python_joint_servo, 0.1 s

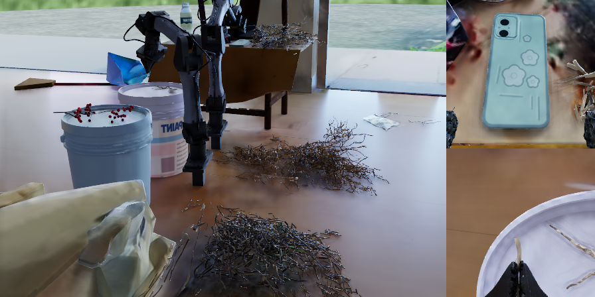R joints 136 96 116 -84 5 59, -253 33 398, -25 36 -90, 92 -18 -33, 5. L joints 84 83 117 -77 7 2, 52 552 501, 20 71 -67, 97 -22 5, 93. Camera 388 -2210 820, -14 94 -32, 99 14 -1
right.servo_j([2.380, 1.668, 2.024, -1.473, 0.088, 1.033])
right.gripper.move(0.005)
left.servo_j([1.472, 1.441, 2.046, -1.347, 0.130, 0.043])
left.gripper.move(0.093)

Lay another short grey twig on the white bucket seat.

right.servo_j([2.443, 1.773, 2.080, -1.626, 0.193, 1.034])
right.gripper.move(0.000)
left.gripper.move(0.094)
